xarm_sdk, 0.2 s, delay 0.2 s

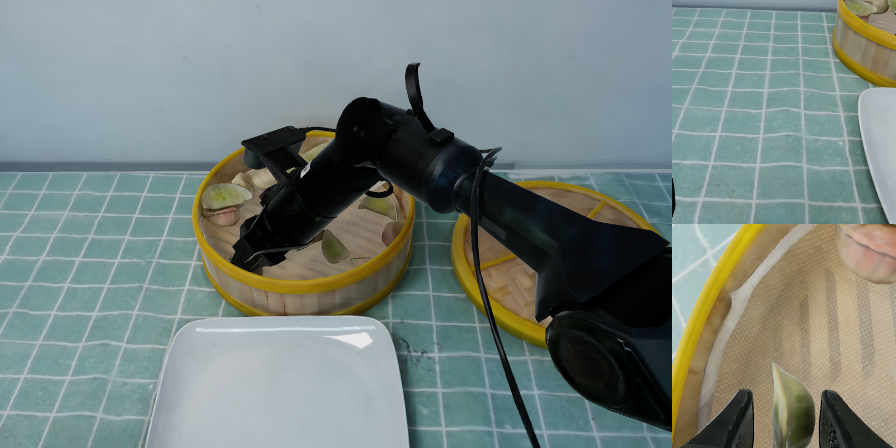R 441 129 48, 5 62 -78, 78 -51 -35, 27. L 169 288 136, 92 -1 -40, -1 -100 1, 99. Camera 35 29 516, 70 1 -72, 0 -100 -2
right.set_servo_cartesian([440.8, 129.5, 48.3, -155.7, -30.6, 44.0])
right.set_gripper_position(232)
left.set_servo_cartesian([169.0, 288.2, 136.2, 178.7, -66.6, 0.6])
left.set_gripper_position(850)

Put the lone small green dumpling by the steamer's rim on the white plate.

right.set_servo_cartesian([443.1, 127.5, 45.1, -156.5, -30.5, 43.7])
right.set_gripper_position(144)
